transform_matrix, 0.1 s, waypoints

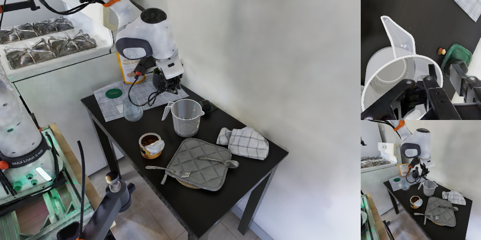R 551 -64 185, 34 15 -93, 84 40 37, 20. Camera 86 -670 691, 47 59 -66, 78 -63 -1
matrix: -0.424 0.839 0.340 0.551 0.905 0.395 0.155 -0.064 -0.004 0.374 -0.928 0.185; gripper: 0.020

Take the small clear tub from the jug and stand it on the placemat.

matrix: -0.378 0.847 0.373 0.564 0.925 0.357 0.128 -0.097 -0.024 0.394 -0.919 0.168
